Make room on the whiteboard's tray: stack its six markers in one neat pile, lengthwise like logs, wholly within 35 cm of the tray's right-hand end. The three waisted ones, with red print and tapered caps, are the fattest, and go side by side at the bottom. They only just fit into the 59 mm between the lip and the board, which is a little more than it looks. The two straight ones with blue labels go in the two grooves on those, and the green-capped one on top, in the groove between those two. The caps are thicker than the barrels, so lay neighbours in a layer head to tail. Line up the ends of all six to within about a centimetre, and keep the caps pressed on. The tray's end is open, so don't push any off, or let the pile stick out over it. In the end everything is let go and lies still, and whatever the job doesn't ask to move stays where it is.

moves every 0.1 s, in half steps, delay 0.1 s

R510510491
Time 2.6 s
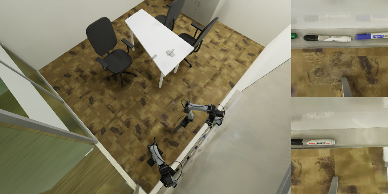C568 R558861195534588467430500429098 L679861325535588467430501429098

R519518483
R536542471496490504478
R552558462490482506478
R545576481477460513460
R534582502464442516462
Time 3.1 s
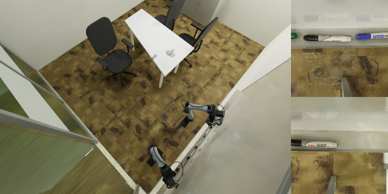C568 R564870193533590470435498424071 L679861325535588467430501429098

R517574525455428521466
R509560537450420523485
R517554528452416527494
R523560523453416531500
R536566508455414534500
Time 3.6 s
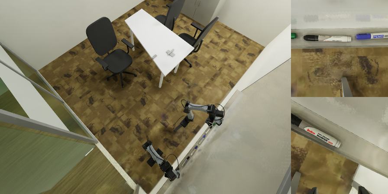C568 R567887202535588467478473406030 L679861325535588467430501429098

R547572499458416534500
R562574482458416534500
R574578475460416533500
R574576469468424531500
R570574467476434527500
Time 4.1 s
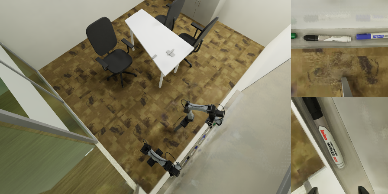C568 R577905204531590469538458417030 L679861325535588467430501429098

R555562472482452519500
R539554481485466510500
R525540489490478504500
R516532494493486501500
R512522495494492500500
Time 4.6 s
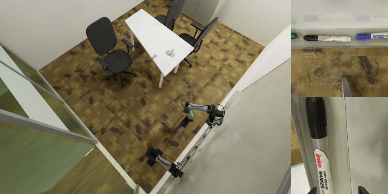C568 R585919201528591470561459432030 L679861325535588467430501429098

R507518499
R503512500
R501508501
R500506503
R498508504
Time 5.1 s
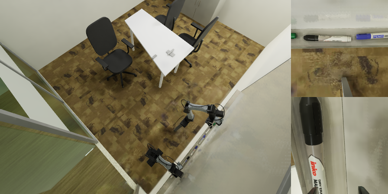C568 R586921200530590469562457434030 L679861325535588467430501429098

R498508504
R497508505
R497508505
R497508505
R497508505
R497508505
R497508505
R495508507
R496506504
R496504504
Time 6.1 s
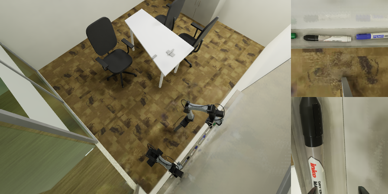C568 R586921201529590469563457435030 L679861325535588467430501429098

R497502503
R497502503
R497502503
R497502503
R497502503
R497502503
R497502503
R497502503
R497502503
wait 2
R499514499
R497526497
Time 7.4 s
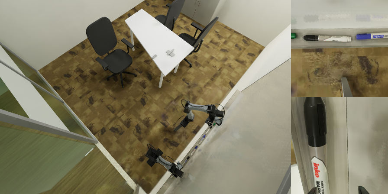C568 R586922201529591469563458435030 L679861325535588467430501429098

R500536494
R505536490499498496500
R509528486498498494500
R514522485496500493500
R515516487496500490500
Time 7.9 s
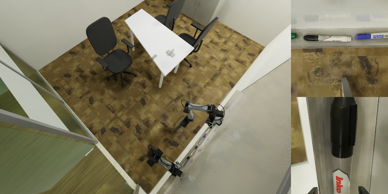C568 R584930202526592471566461436030 L679861325535588467430501429098

R515512487496502490500
R508516491498502494500
R503518495
R499518496
R497518497
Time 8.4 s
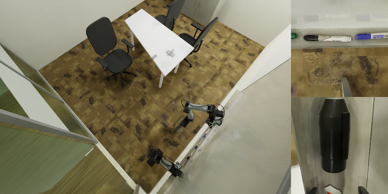C568 R586932201529590469565457437030 L679861325535588467430501429098

R494516500503502500495
R493514501504502502495
R493514501504502502489
R493514501504502502492
R494514500503502500488
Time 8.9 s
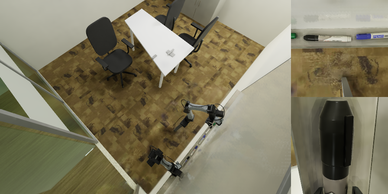C568 R586934200530590468565457437020 L679861325535588467430501429098

R494514500503502500492
R494514500504502502493
R493514501504502502494
R490514504505502503494
R488514505505502503490
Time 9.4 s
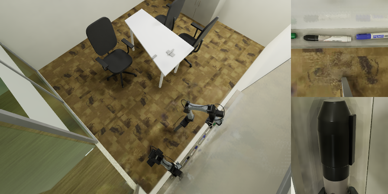C568 R587934200531589467564455438016 L679861325535588467430501429098

R488514505507502505490
R488514505507502505504
R488514505507502505500
R487514506507502505500
R487514506507502505500
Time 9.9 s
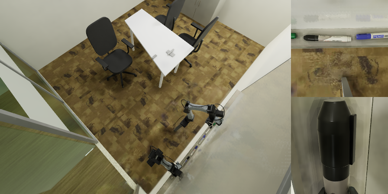C568 R587934200531589467564455438016 L679861325535588467430501429098

R491492502505502503500
R497470500504502499500
R496452501
R499436499
R500404497496502490500
R497384497494502487500
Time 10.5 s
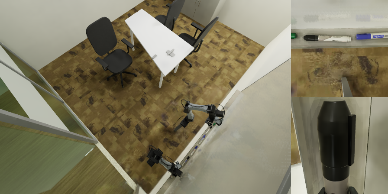C568 R585929201529590468565457437016 L679861325535588467430501429098

R464390468491500487500
R433410439491500490500
R403456412489496491500
R402484408487486488500
R444522422487480485500
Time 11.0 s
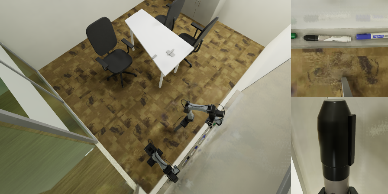C568 R572914189532586460556449435016 L679861325535588467430501429098

R488556438487474485500
R532562458490472485500
R542548457487480485500
R538518458481490485500
R529504461481494485500
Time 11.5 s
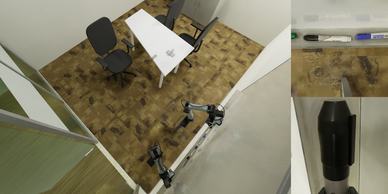C568 R566928182536586464561449439016 L679861325535588467430501429098

R520498471485498486500
R518498478489498488500
R514494482492498491500
R512492487495498491500
R512488489495498491500
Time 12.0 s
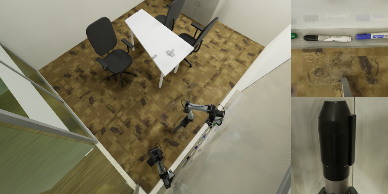C568 R568931179538583460560445442016 L679861325535588467430501429098

R510490491496498493500
R510490491496498493500
R509490492496498493500
R509490492496498493500
R510492494496498493500
R510492494498498494500
R510492494498498494500
R510490494498498494500
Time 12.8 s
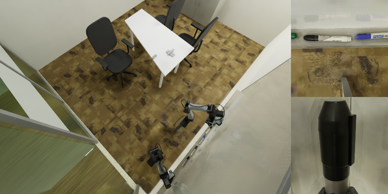C568 R568930178539583459560444443016 L679861325535588467430501429098

R510490494498498494500
R510490494498498494500
R510490494498498494500
R510490494498498494500
R510490494498498494500
R507490493498498494500
R505492493
R503494495
R502494493
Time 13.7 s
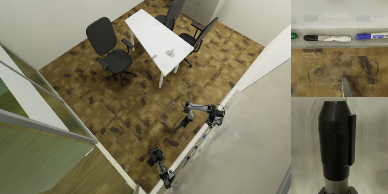C568 R569930178541582460559443444016 L679861325535588467430501429098

R500496494
R499496493
R499496493
R500496494
R500496494
R501502492
R502506490
R503512489
R503512489
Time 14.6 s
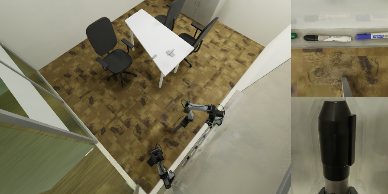C568 R569931178541582460559442444016 L679861325535588467430501429098

R505514490
R503512492
R502508496
R500506500
R499504501
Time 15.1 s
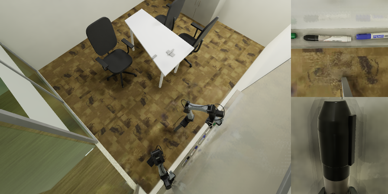C568 R570932176542581459559442444016 L679861325535588467430501429098

R498506504
R497506505
R497506505
R497508505
R497508505
R497508505
R495508507
R495508507
R496506504
R497504503
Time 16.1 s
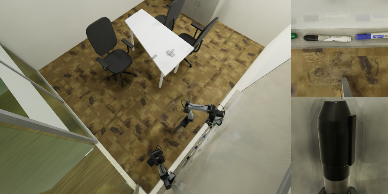C568 R570933176542581459559441445016 L679861325535588467430501429098

R497504503
R497504503
R497504503
R497504503
R497504503
R497504503
R497502503
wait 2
R499500499500502500514 L510510491
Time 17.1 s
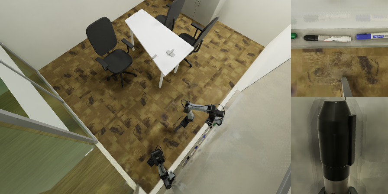C568 R570933176542581459559442444016 L679861325535588467430501429098

L521518481
R497498500 L540542467503512495477
R500500500500500500500 L500500500500500500500
L500500500500500500510
R499498501 L496488504499498499522
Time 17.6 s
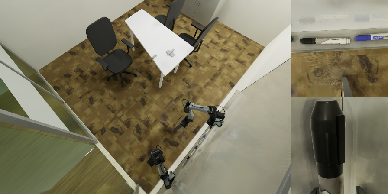C568 R570932176542581459558441444027 L681865323533588467428501431081

L493496501499500499512
L494498502
L494498502
L494498502
R496472501499500499500 L503508492500502500460
R494446500496500498500 L512518484500502500460
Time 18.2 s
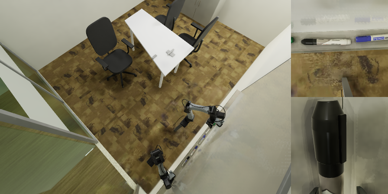C568 R570932176542581459558441444028 L681864323533588467428501431088

R485410510 L525542477502514490460
R479384516 L537562475505526482471
R497382554 L527576497513548470481
R512396591508498503500 L514572519517568458495
R545440623515498508500 L501564534523582453500
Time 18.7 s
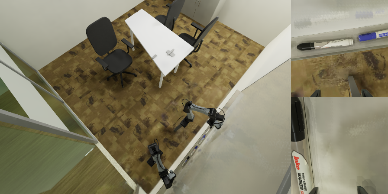C568 R570913180545576453557435449029 L684878322531589467419506441030

R562474630519504512500 L496558538527592452500
R571504625519512515500 L504556523528598454500
R569508607513522515500 L512558513531602456500
R574496589506528510500 L529562496532604458500
R585484580501532504500 L542566484531604459500
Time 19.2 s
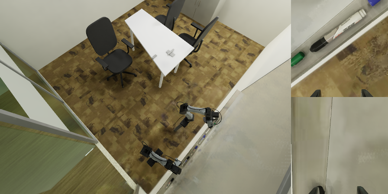C568 R589910210545584469568445452029 L683892330533588466406532490030

R592478576499530501500 L561570470531602459500
R599476578497528497500 L575576460531598459500
R603474580497526497500 L578574455528586465500
R606478583499522496500 L575570452526576469500
R605480586499520496500 L562558464520554474500
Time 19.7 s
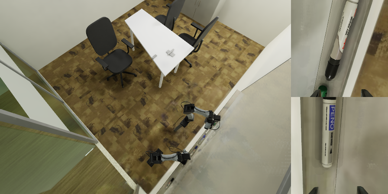C568 R610911232538587470570452447029 L693909326527590465423542549030

R605482588497516497500 L548554473514536480500
R607484587497514497500 L528544486506520486500
R608486586496512498500 L516534491503512492500
R595492571499510501500 L507526493502508493500
R584496559498508504500 L502522496502504496500
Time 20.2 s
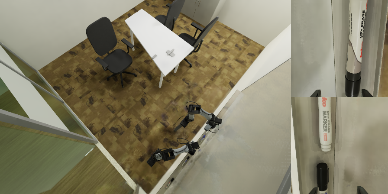C568 R634911254537588470568452444029 L700919322528590466438544565030

R563502535498508507500 L497518497
R551508521498506507500 L496512498
R522518504497504508500 L496510498
R504526496497502508500 L493510498
R496528490497502505500 L490510498
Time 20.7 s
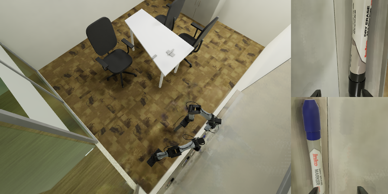C568 R647914262535589470567454442029 L701920322531589466439546565030

R496532490 L490510498
R495536488 L490510498
R498532489 L490510498
R503522489 L489510499
R505516490 L490510498
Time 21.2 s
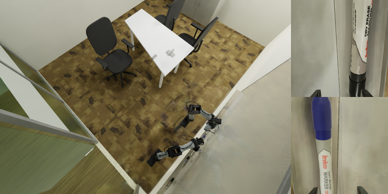C568 R645919261533589470568455442029 L701920322531589466439546565030

R505512490 L492510499
R502510490 L492510499
R501510489 L493508501
R499510490 L492508499
R499510490 L492508499
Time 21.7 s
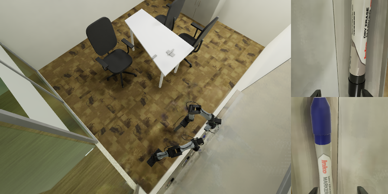C568 R646919262534589470567455442029 L701920322530589466440545565030

R499508490 L493508501
R501508489 L493508501
R501508489 L493508501
R499508490 L493508501
R499508490 L493508501
R499508490 L493506501
R499508487 L494504500
R499508487 L497502500
R499508490
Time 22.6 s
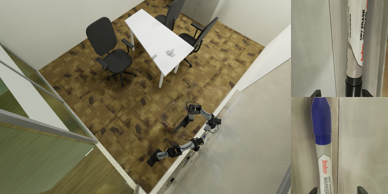C568 R646920262534589470567455442029 L700921322529590466439545566030

R499506493
R499508493
R499506496
R499504496
R500502494
R499502493
R499502493
R499502496
R499502496
R500502494
R499502493
R499502493
R500502494
R499502496
R499502496
R499502496
R499502493
R499502493
R500502494
R499502496
R499502496
R499500496
R500500494
R499500496
R499500496
R499500496
R500500494
R500500494
R499500496
R499500496
R499500496
R500500494
R499500496
R499500496
R499500496
R499500496
R499500496
R499500496
R499500496
R499500496
R499500496
R500500494
R500500494
R500500497
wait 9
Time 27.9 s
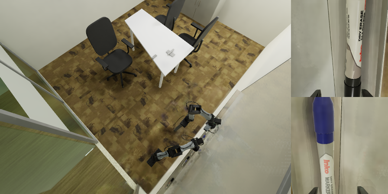C568 R646921261533589469568455442029 L700921322529590467439544566030

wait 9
R504512496 L495512488
R506526492 L490526480
R508538488 L489534472
R506548486500498500500 L496534474500494497500
R503548492 L509528484500492494500
R503544497 L517524495499490493500
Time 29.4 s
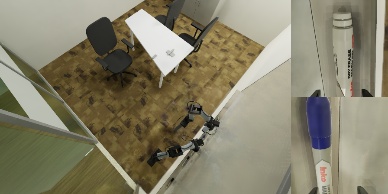C568 R647925259533589469568455442029 L695927317524591465441542569030

R503536503 L521518503501490492500
R500530503 L521514503501490492500
R499526501 L521510503501492492500
R497526503 L520510504501492492500
R496526501 L517510504502494493500
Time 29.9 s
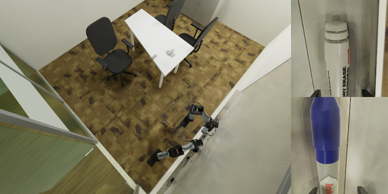C568 R648930259533589469568454443029 L695932317525590465440543568030

R496528501 L517510504500494494500
R494528500 L515508505502494496500
R496526501 L512508505502494496500
R494520502 L509510508503494497490
R493516501 L507512507504494499490
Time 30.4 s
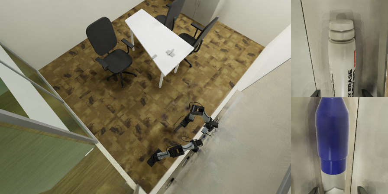C568 R648933259534589469568454443029 L697933316528589464441545567028

R493514501 L507512507504494499485
R493514501 L507514507504494499490
R493512501 L505512509503494500494
R493512501 L504512510504492502495
R493512501 L501512513504492502495
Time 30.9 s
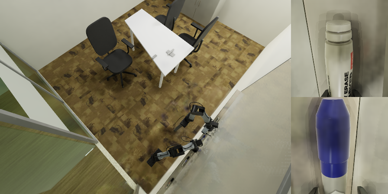C568 R648933259534589469568454443029 L698934315528589463442546567016

R492512499 L501512513504492502505
R493512501 L498512513505494503500
R493512501 L498512513505494503500
R493512501 L498512513505494503500
R493512501 L498512513505494503500
R493512501 L498512513505494503500
R492512499 L498512513505494503500
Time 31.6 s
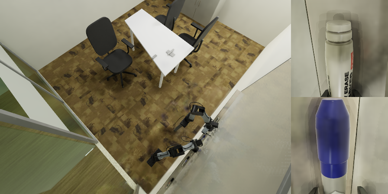C568 R648933259534589469568454443029 L698934315529588463442547566016

R490512501 L498512513505494503500
R490512501 L498512513505494503500
R489516499 L496512514505494503500
R489520499 L496512514505494503500
R489522499501500504490 L496512514505494503500
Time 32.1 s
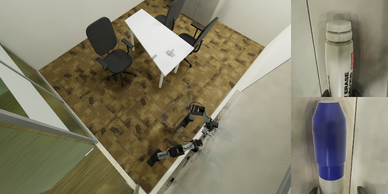C568 R649933259535588469567453443029 L698934315529588463441547566016

R489524499502500506490 L496512514505494503500
R489526499502500506486 L496512514505494503500
R489526499502498506491 L496512514505496503500
R489524499502500506494 L496512514507496505500
R489524499502500506495 L495512512507496505500
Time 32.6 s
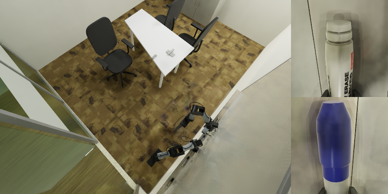C568 R649934259536588468567452443016 L698934315530588463441547566016

R489524499502500506495 L495512512507496505500
R487524501504500507505 L494512514507496505500
R487524501504500507500 L494512514507496505500
R487524501504500507500 L496512514507496505500
R487524501504500507500 L496512514507496505500
R487524501504500507500 L495512515507496505500
R487524501504500507500 L494512514507496505500
R487524501504500507500 L494512514507496505500
R487524501504500507500 L494512514507496505500
R490492504502500506500 L499490511507496502500
R493462504503500503500 L504468510506496500500
R488446508 L504456510504496499500
R487430512 L504448510
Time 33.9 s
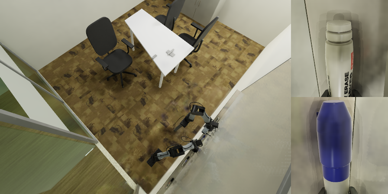C568 R648933259535588469567453443016 L698933316528589465440545566016

R477398523502500496500 L507428507499496493500
R471364531502500490500 L507414507496496490500
R435350517504514480500 L497398500495498488500
R402350501506526473500 L483390493492498488500
R383386470515554465500 L459414478495496494500
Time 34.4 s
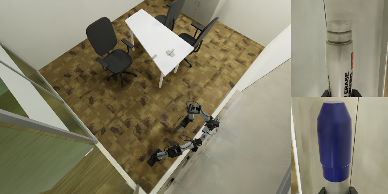C568 R640922260532589469567455441016 L696922317529589464441546566016

R383422446525574462500 L437442462
R402452438531590456500 L431466446497494500500
R416462436535596453500 L440476441496490498500
R432460435537600448500 L450476438495484497500
R437460433537602446500 L454476434493482495500
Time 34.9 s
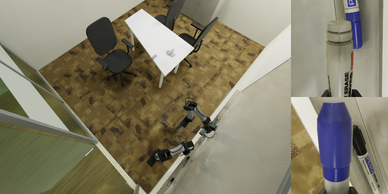C568 R615915250531589467528458414016 L682915306528588462445547569016

R440460436537600443500 L456474432492480494500
R440464436537600443500 L459474430492480494500
R442466434537598443500 L460468425491478492500
R445468432537598443500 L461464420488478492500
R446472433537596443500 L461464420486478494500
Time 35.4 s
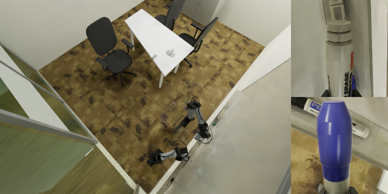C568 R599913234533588465463478410016 L667916293527590465445545570016

R446474433537596443500 L458468422488480495500
R447474432537594443500 L457468421488480495500
R449476430537592443500 L454468421488482495500
R450476429537588443500 L452468419486484494500
R452478428536586444500 L451468418486484494500
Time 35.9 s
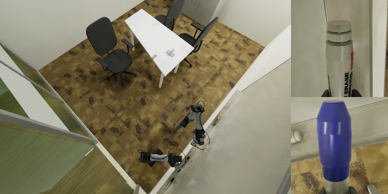C568 R583912217535586462415512449016 L654916279529590466443544569016

R455478425536582444500 L451472415489484497500
R458478425536580444500 L450476413489486499500
R461480423536576444500 L464498417493486504500
R465482421535574443500 L473518422495488510500
R470476406529570439500 L495540446499490508500
